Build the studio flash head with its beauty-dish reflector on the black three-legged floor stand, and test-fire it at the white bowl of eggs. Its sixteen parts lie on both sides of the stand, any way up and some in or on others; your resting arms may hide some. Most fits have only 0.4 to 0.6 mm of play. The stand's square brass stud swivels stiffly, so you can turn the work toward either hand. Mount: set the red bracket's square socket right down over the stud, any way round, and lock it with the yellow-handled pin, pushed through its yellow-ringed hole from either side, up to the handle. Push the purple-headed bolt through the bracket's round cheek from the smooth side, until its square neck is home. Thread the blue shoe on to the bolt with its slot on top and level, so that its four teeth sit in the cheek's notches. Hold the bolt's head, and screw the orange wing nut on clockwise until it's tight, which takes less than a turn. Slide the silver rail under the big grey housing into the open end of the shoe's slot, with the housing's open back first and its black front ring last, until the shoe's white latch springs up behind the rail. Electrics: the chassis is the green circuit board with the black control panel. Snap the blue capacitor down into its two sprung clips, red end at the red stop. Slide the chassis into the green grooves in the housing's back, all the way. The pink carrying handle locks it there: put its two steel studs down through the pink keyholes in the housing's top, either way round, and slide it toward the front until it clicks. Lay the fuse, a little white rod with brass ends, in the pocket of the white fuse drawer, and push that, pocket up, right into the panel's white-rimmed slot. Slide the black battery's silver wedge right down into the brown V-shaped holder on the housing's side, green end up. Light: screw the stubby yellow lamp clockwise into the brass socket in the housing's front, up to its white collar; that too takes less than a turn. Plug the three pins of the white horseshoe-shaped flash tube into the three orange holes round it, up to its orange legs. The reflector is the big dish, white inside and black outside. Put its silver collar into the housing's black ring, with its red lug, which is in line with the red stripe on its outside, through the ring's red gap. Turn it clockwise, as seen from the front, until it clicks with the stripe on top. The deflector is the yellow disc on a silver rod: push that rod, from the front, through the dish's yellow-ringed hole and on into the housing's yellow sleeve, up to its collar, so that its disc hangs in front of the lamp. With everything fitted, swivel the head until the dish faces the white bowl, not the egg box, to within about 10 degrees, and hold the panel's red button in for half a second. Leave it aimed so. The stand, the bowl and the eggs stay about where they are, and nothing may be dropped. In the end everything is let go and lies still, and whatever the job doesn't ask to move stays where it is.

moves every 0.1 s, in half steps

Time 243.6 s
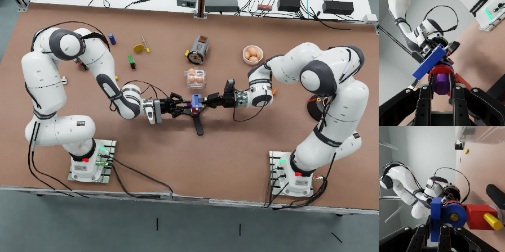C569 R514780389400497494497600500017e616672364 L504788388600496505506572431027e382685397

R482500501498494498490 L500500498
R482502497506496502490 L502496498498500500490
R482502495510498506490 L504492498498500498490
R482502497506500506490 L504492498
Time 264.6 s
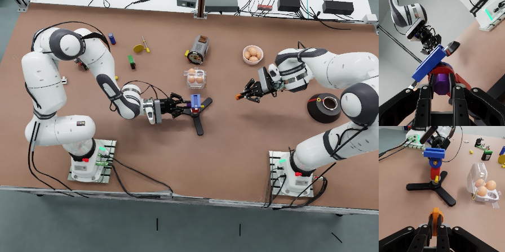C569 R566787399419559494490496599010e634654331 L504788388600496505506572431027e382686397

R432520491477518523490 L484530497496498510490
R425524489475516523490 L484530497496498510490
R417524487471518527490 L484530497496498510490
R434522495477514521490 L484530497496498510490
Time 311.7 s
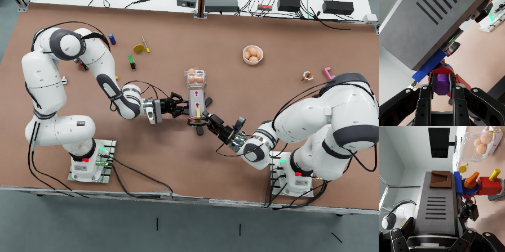C569 R516768366425500566500600500079e612657320 L505788388600495505507571430027e382686397

R492498502 L482530495498500510490
R498496506502502500490 L482530495498500510490
R504506508500504498490 L482530495498500510490
R510516508498504496490 L482530497498500510490
R510524506498504494490 L482530497498500510490
R508530504496502494490 L482530497498500510490
R502526500496502494490 L482530497498500510490
R496522496496500496490 L482530497498500510490
R494520494 L482530497498500510490
R494514496498500498490 L482530497498500510490
R494506498 L482530497498500510490
R496510500 L482530497498500510490
R500512500 L482530497498500510490
R500512500 L482530497498500510490
R500512500 L482530497498500510490
R500512500 L482530497498500510490
R500512500 L482530497498500510490
R500512498 L482530497498498510490
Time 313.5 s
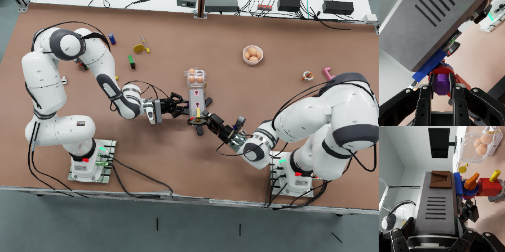C569 R516768366425500566500600500079e612657320 L505788388600495505507571430027e382686397

R500512498 L482530497498498510490
R500512498 L482530497498498510490
R500512498 L482530497498498510490
R500512504498504498490 L482530497498498510490
R500512510500506498490 L482530497498498510490
R501510516500508498490 L482530497498498510490
R503510520500510498490 L482530497498498510490
R503510524500506498490 L482530497498498510490
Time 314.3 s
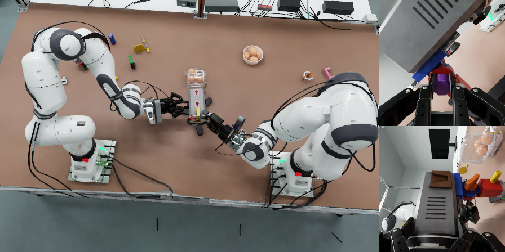C569 R516769367425499567499600500079e611657321 L505788388600495505507571430027e382686397

R505510526498502498490 L482530497498498510490
R507510524 L482530497498498510490
R507510524498496496490 L482530497498498510490
R509508524496494496490 L482530497498498510490
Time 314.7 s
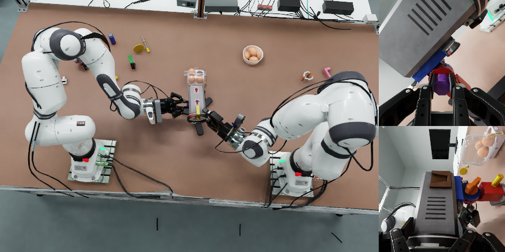C569 R516769370425499566499600501079e611657322 L505788388600495505507571430027e382686397

R509508520496494498490 L482530497498498510490
R507508520496500498490 L482530497498500510490
R505508518496506498490 L482530497498500510490
R503508520498510496490 L482530497498500510490
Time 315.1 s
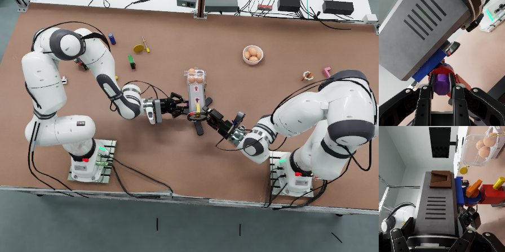C569 R516769372424499565499600501079e611657323 L505788388600495505507571430027e382686397

R503508522498512496490 L482530497498500510490
R503508526498510496490 L482530497498500510490
R503508530498504496490 L482530497498500510490
R505508530 L482530497498500510490
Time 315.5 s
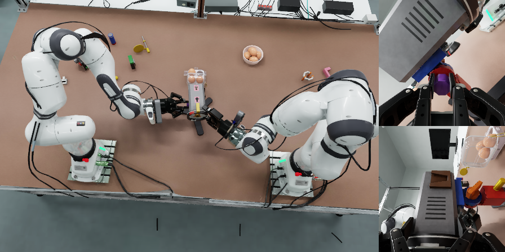C569 R516769373425499566499600501079e611658323 L505788388600495505507571430027e382686397

R505508534498500496490 L482530497498500510490
R505508534496498496490 L482530497498500510490
R505508528 L482530497498500510490
R505508526498502496490 L484530495498500510490
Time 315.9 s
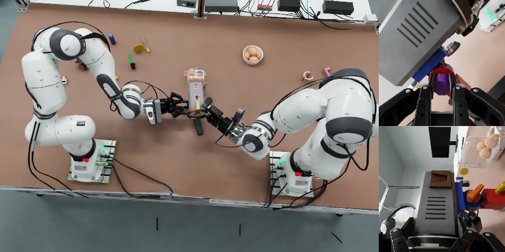C569 R516769376424499565499600501079e611658325 L505788388600495505507571430027e382686397

R505508530498508496490 L484530495498500510490
R503510534498508496490 L484530495498500510490
R503510534498506496490 L484530495498500510490
R505510526500504496490 L484530495498500510490
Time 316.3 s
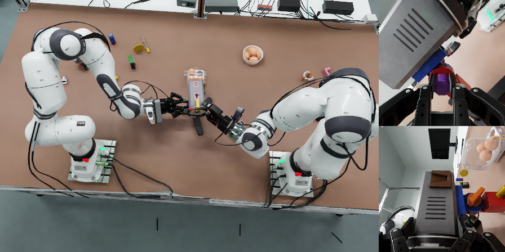C569 R515769378424499566499600500079e611658325 L505788388600495505507571430027e382686397

R505510524500504496490 L484530495498500510490
R505510520498504496490 L484530495498500510490
R505508518 L484530495498500510490
R505508516 L484530495498500510490
R505508516 L484530495498500510490
R505508516 L484530495498500510490
R505508516 L484530495498500510490
R505500520500508498490 L484530495498500510490
R505492526502510500490 L484530495498500510490
R503484530504514500490 L484530495498500510490
R503476534506518502490 L484530495498500510490
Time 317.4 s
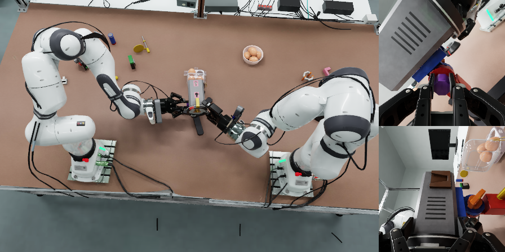C569 R515769380425499566499600500079e610658326 L505788388600495505507571430027e382686397

R506476540506516502490 L484530495498500510490
R506474540506514502490 L484530495498500510490
R508474540506512502490 L484530493500500510490
R508474540506512502490 L484530493500500510490
R508474540506512502490 L484530493500500510490
R508474540506512502490 L484530493500500510490
R508474540506512502490 L484530493500500510490
R508474540506512502490 L484530493500500510490
R508474540506512502490 L484530493500500510490
R508474540506512502490 L484530493500500510490
R508474540506512502490 L484530493500500510490
R508474540506512502490 L488524494500500508490
R508474540506512502490 L492516496500500506490
R505482530506510502490 L496508498500500502490
R503488520504506500490 L500500500
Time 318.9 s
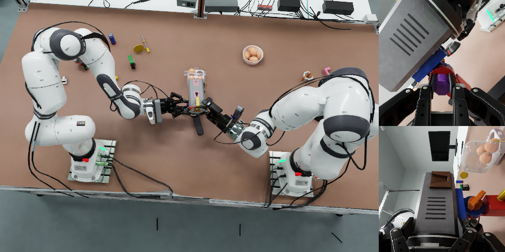C569 R516769380426499567498600500079e610658326 L505788388600495505507571430027e382686397

R500494510502504500490 L500500500500500500524
R498502500500500500490 L500500500500500500524
R498502500500500500514 L500500500500500500524
R498502500500500500510 L500500500500500500517
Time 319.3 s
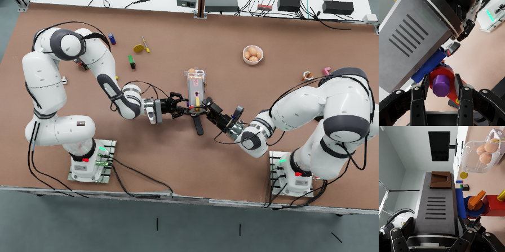C569 R516769380426499567498600500080e610658326 L505788388600495505507571430048e383686398

R498502500500500500510 L496500502
R498500500500500500508 L492500504
R496494498 L492500504
R496488498 L492500504
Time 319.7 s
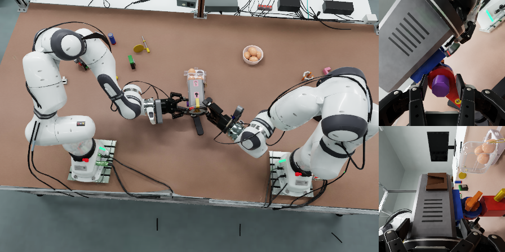C569 R516770381426500567499600499088e609658326 L506788388600495505507571430050e383686398

R498490498 L492500504
R498490498 L492498504
R500492496 L492498504
R500492496 L494498500
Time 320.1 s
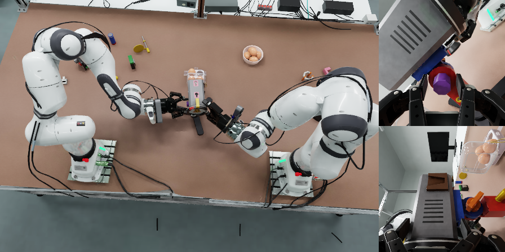C569 R515770381426499567498600499088e609658326 L505788389600495505507571430050e382686398

R500492494 L496498498
R500492494 L498498494
R500492496 L498498492
R513494487 L476498493
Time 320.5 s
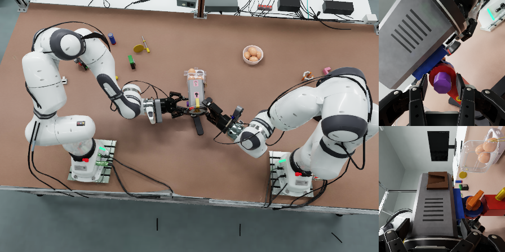C569 R515770380426499567498600499088e609658326 L505788389600496506507571430050e382686398

R525494479 L454500492504502500500
R539494468 L442496492520506495539
R552494460 L438492493536510491539
R560492456 L438484495545512486538
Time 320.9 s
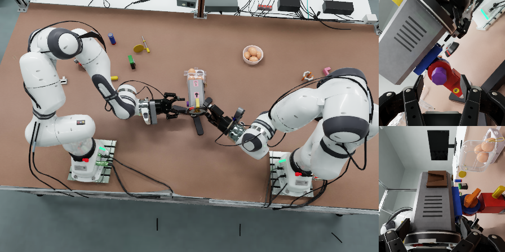C569 R517770378425499566499600500088e610658325 L498789387600494502506577437069e378687398

R562490451 L440480492549512486526
R560490454 L440476490551514486513
R556486460 L436472491553514486500
R553484468 L428470493553514486500
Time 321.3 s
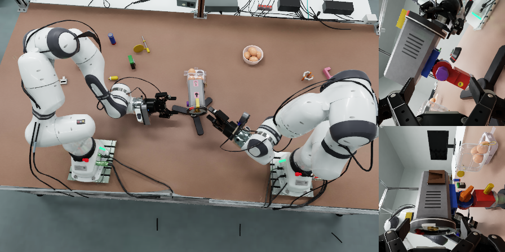C569 R523771371425500566500600500088e612657322 L489788386599487493509590458088e374687399

R551484472 L422468497555514486500
R541484480500504504500 L416466499556514488500
R533486487500504504500 L414466500556516488500
R526486491500504504500 L410464502556516488500
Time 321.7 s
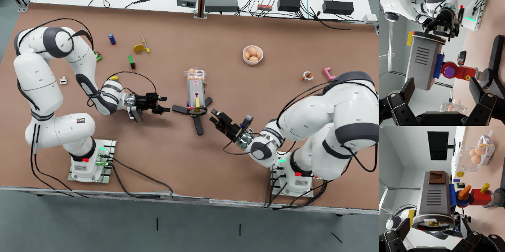C569 R526771369425500566501600500088e614656321 L478786386597483483514598483088e370685397

R524486495500504504500 L408464504556516488500
R522486495500504504500 L406466510554516488500
R522486495 L404468514554516488500
R518488495 L403468520554516488500
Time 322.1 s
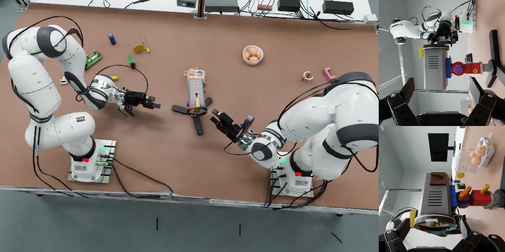C569 R527770369426500567500600500088e615656320 L464782387594482472521597508088e365681393

R514490495 L403468522556516488500
R508494500 L431474519540514492500
R504496502 L431476519540514492500
L427476519542516490500
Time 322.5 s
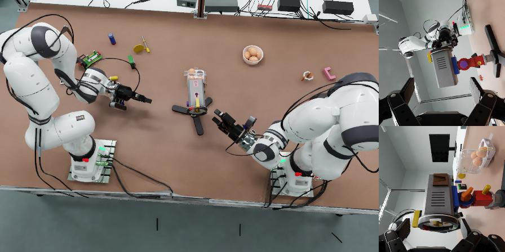C569 R529769368426499567499600500088e617655319 L452780389591484463527592527088e361678390

R498502502 L441478514534514493500
R496504502 L431478525536514493500
R496504502 L423478527540516490500
R496504502 L435478523534514493500
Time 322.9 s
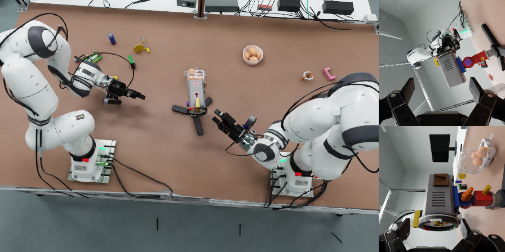C569 R529768368426499567498600500088e617655319 L443779392588486455534584541088e359677388

R496504502 L427478531536514493500
R496504502 L421478531540516490500
R496504502 L433480527534516493500
R496504502 L429482531536516493500
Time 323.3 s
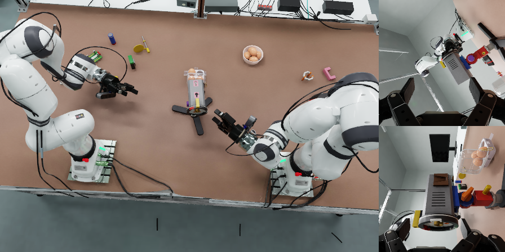C569 R529768368426499567498600500088e617655319 L433777396585490448541574553088e357676386

R496504502 L433484531534516493500
R496504502 L435484531534516493500
R496504502 L451484524524512495500
R496504502 L457486522520512495500
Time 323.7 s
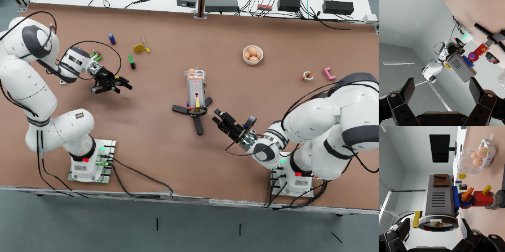C569 R529768368426499568498600500088e617655319 L425777400582495443546565561088e355676386

R496504500 L463486518518512497500
R496506500 L465488515518512497500
R498506500 L467488515516510497500
R498506500 L469490513514510497500
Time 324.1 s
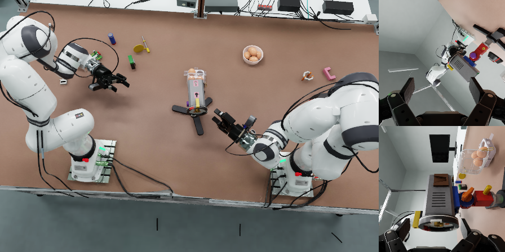C569 R528768368426499568498600500088e617655319 L421776402580498440550559564088e355676385

R498506500 L471490513512508498500
R498506500 L471490513510508498500
R498504500 L473490513510508498500
R500504500 L474490511510508498500
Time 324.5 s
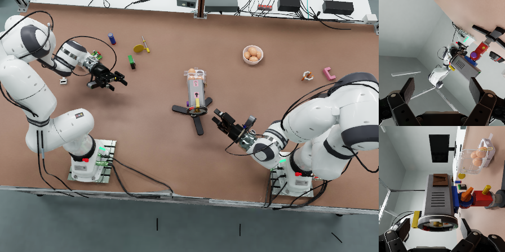C569 R528769368426499568499600500088e617655319 L418776404579500438552555566088e354676385

L480492509506508500500
L484492505504506500500
L488492502502506500500
L490494502
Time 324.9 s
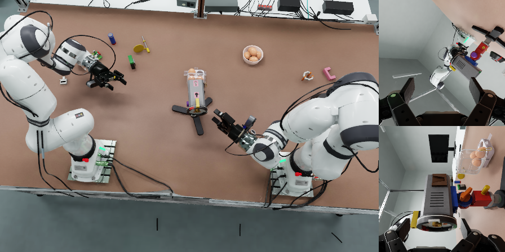C569 R528769368426499568499600500088e617656320 L418776405578501437553554566088e354676385

L490494502
L490494502
L492494502
L494496502
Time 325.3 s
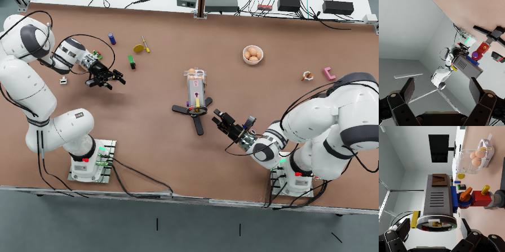C569 R528769368426499568499600500088e617656320 L416775405577500436554553565088e354676385

hold
hold
L504502498
L504502498
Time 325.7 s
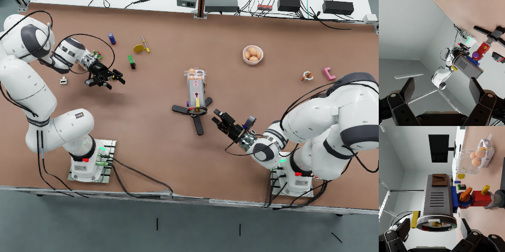C569 R528769368426499568499600500088e617656320 L416775405577501436554553565088e354676385

hold
hold
hold
hold
L475500517514506495500
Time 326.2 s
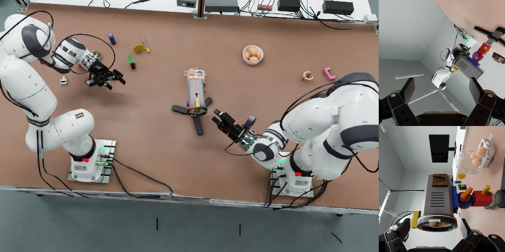C569 R528769368426499568499600500088e617656320 L416775405576501435555553565088e355676386

L449500534526512493500
L447498536526512493500
L438498549530516491500
L432500553531518487500
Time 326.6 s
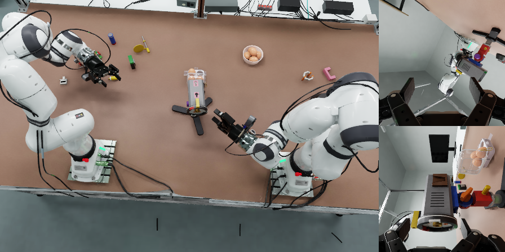C569 R528769368426499568499600500088e617656320 L408775409571509430561541568088e354676386

L444502544525516487500
L440506552525516487500
L436510559527518485500
L446512550523516485500
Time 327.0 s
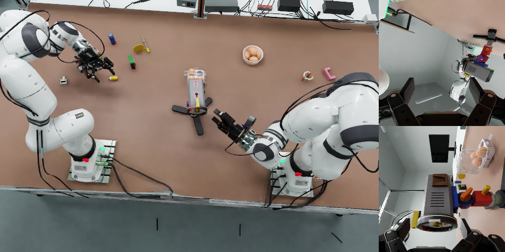C569 R528769368426499568499600500088e617656320 L399775416565518426569528567088e353678387

L442512558525520485500
L439514563527522483500
L450512556523518485500
L451512564523522485500
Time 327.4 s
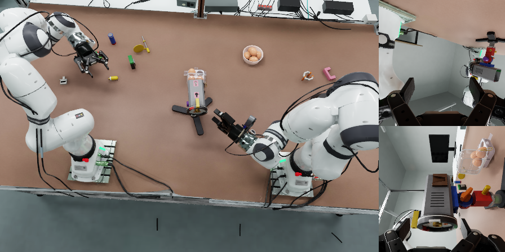C569 R528769368426499568499600500088e617656320 L390776423557526422577515562088e352681390

L447516568527524485500
L456514558521522487500
L455516564523524487500
L451520570525528487500
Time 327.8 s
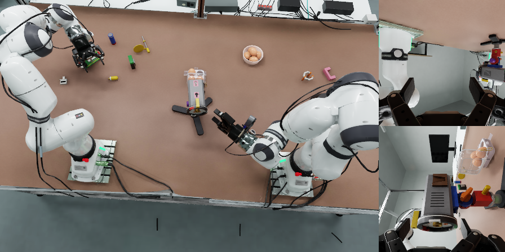C569 R528769368426499568499600500088e617656320 L382777431549535420585504553088e351685393

L460520560521522487500
L461522568523526487500
L457524572525530487500
L466522557520524489500
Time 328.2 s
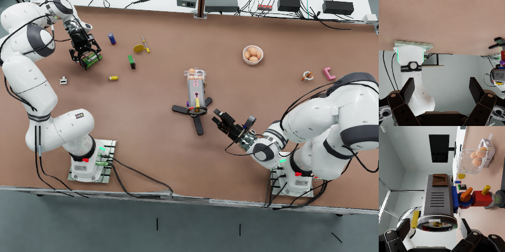C569 R528769368426499568499600500088e617656320 L375779439539544419591494540088e351690396

L467524565520528489500
L461528572522532489500
L453532580526540489500
L453534586528542491500
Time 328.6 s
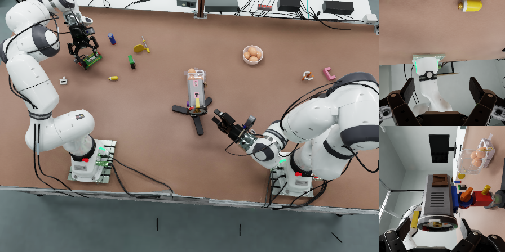C569 R528769368426499568499600500088e617656320 L367781448525554419597487522088e353695400

L457536586526544491500
L459538584524546493500
L463540580522546493500
L465542575520546495500
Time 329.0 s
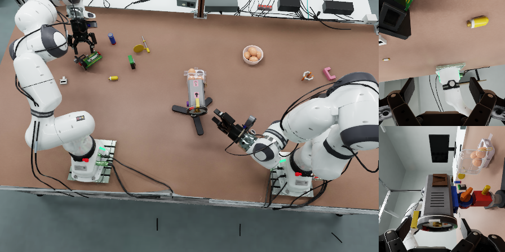C569 R528769368426499568499600500088e617656320 L360784459506564423599485495088e357700404

L469544571518548497500
L471548569518548499500
L473550565516548501500
L474552559514550503500
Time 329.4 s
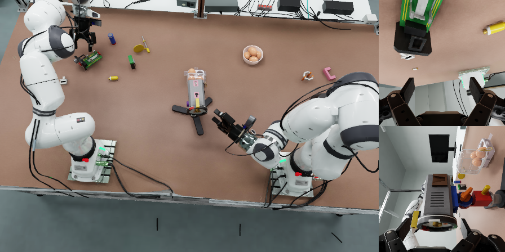C569 R528769368426499568499600500088e617656320 L355788467485569430594489468088e362703406

L478550549512548506500
L480550539508546506500
L483546525504544508500
L483542515502540508500
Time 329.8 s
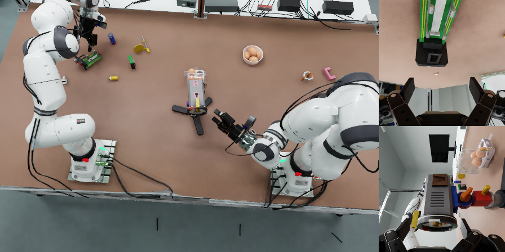C569 R528769368426499568499600500088e617656320 L352793474466571439584494446088e366703407

L484536507500536510500
L484528501500534510500
L484522493500528510500
L483518487500522508500
